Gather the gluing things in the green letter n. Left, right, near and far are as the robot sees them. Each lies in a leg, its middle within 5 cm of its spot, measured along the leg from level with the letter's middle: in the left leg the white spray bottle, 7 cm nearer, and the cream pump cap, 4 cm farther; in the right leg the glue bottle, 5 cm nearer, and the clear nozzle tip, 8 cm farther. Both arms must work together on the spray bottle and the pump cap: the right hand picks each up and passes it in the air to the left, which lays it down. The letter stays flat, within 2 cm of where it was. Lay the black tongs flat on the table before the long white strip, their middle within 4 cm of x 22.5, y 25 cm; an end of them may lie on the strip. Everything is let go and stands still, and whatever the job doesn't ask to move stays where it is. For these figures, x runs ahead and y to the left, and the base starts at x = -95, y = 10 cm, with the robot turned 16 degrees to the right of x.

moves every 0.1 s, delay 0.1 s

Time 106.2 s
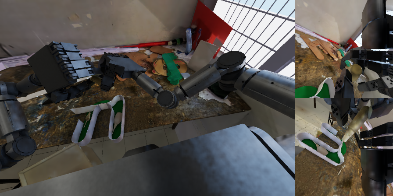C552 R454580336447580472506471405064e571547323 L442570338536557574547421538024e392591268 E486552

hold
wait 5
L486507498e488500498
L459518492e467502491
L454518490e464501489
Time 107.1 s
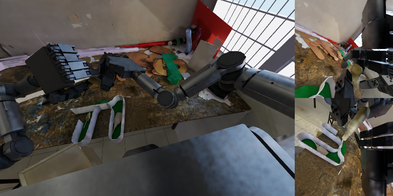C552 R454580336447580472506471405064e571547324 L434573337537557574547420537024e388592267 E486552

L475508495e481500494
L494502499
hold
hold
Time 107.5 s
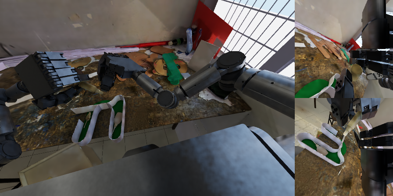C552 R454580336447580472506471405064e571547323 L428576335536557573547421538024e380591265 E486552

hold
L505504493498504504500e499496502
L513518474493514514500e494486506
L511534453487523527500e489474509
L493543442482526536500e487465511
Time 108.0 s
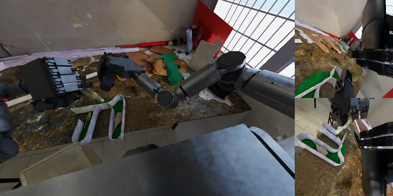C552 R454580336447580472506471405064e571547323 L432584323536573558571438534024e378586267 E486552

L471542443480522539500e487463509
L459530454483515535500e488468506
L468515473489508523500e493478503
L487504491497503508500e498491502
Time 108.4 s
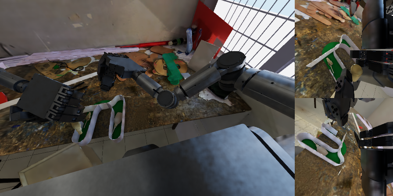C552 R454580336447580472506471405064e571547323 L418598304505595531597488523024e374575270 E486552

L498500499
hold
hold
hold
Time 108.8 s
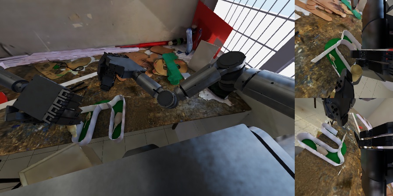C552 R454580336447580472506471405064e571547323 L418598303504595531597489522024e374575270 E486552

L500511502e501502500
L501537503e503510497
L500555500e504517495
L499545497e503514496
L500519497e501505498
